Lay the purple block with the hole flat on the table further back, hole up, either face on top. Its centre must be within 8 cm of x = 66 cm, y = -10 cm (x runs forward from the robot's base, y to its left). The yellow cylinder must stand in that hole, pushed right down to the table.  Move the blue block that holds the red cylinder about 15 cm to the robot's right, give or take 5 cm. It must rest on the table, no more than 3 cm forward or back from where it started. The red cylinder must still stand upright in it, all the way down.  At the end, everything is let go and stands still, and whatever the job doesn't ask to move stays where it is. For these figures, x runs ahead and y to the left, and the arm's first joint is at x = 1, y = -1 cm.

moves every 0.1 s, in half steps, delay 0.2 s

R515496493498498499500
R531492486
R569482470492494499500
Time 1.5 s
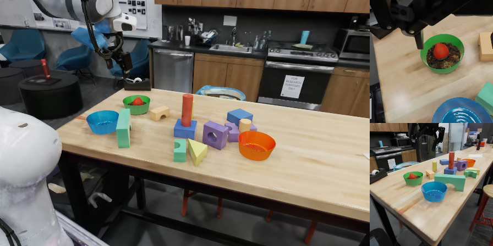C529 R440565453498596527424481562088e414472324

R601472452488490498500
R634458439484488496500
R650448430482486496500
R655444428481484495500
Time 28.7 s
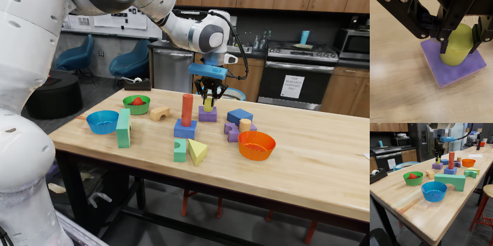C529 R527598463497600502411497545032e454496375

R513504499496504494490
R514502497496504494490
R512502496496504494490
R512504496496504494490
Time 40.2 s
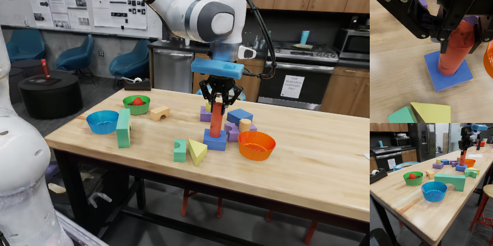C529 R528582414499600500411499546031e440476344

R498498499500500500539
R498498499501500498533
R499484497501500498540
R499470497501500498532
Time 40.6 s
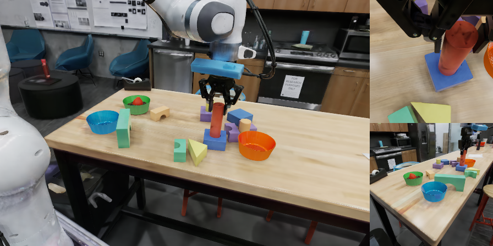C529 R528582414499600500411499546051e439476344

R499440497501500498524
R499416497500500500515
R501404498500500500505
R503402497
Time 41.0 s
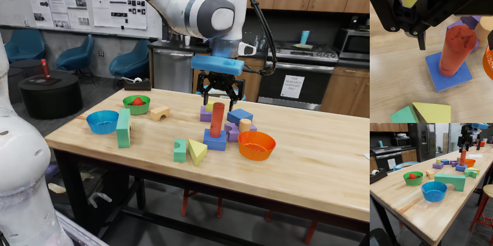C529 R528578414499600500411499546085e438475343

R503422497
R506444496
R506470496
R508488496
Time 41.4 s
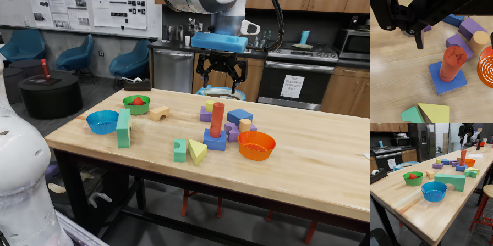C529 R527564414498600502411498546088e436474340

R508498496
R508500496
R508500496
R508500496
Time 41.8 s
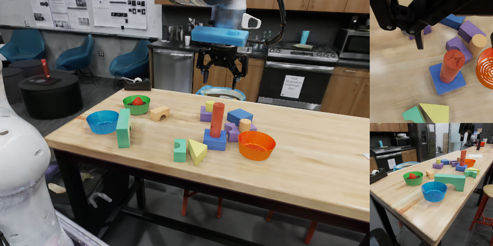C529 R527562414498600502411498546088e436474339

R508500496
R508500496
R507500498
R506502500
R504502501
R502502501
hold
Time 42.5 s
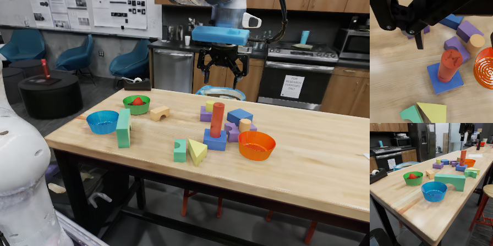C529 R528561413499600501411499546088e436474339

hold
hold
hold
hold
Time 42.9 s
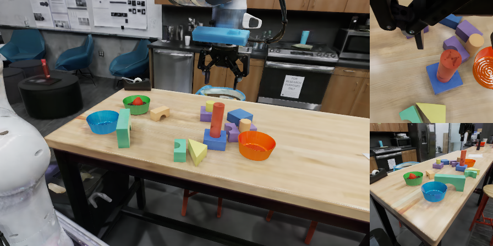C529 R528562413499600500411499546088e436474340

hold
hold
hold
hold
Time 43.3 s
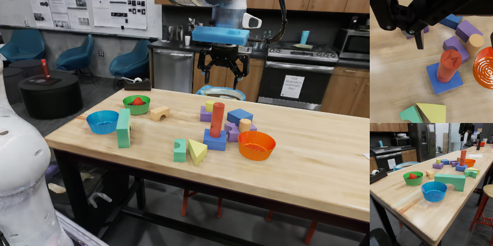C529 R528562413499600500411499546088e436474340

hold
hold
hold
hold
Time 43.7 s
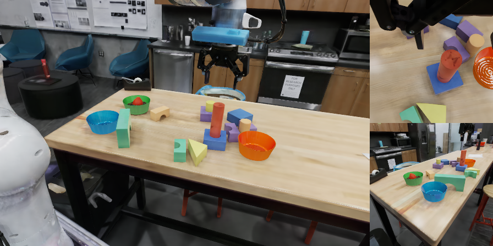C529 R528562413499600500411499546088e436474340

hold
hold
hold
hold
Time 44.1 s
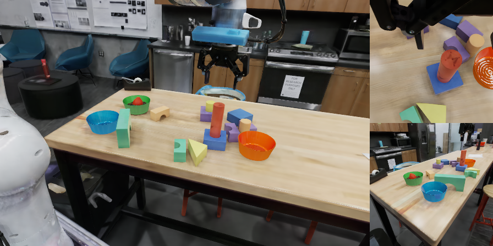C529 R528562413499600500411499546088e436474340

done
